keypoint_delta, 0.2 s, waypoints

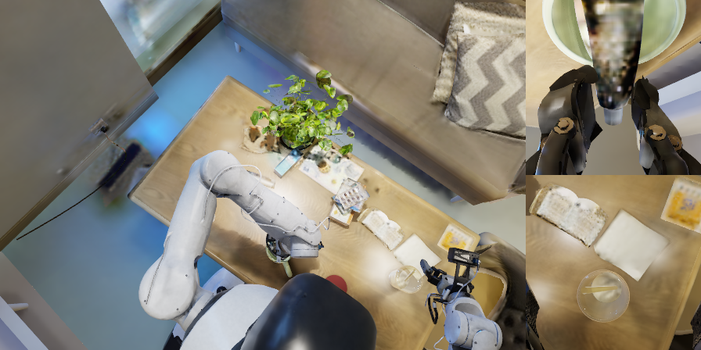R 523 1098 23, 16 75 65, 97 0 -24, 119. L 35 1250 88, -30 95 -1, 2 -1 -100, 25. Camera 1377, 0 97 26, 100 0 0

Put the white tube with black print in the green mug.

R500501500496499501505499499 L520522502480492511480492489
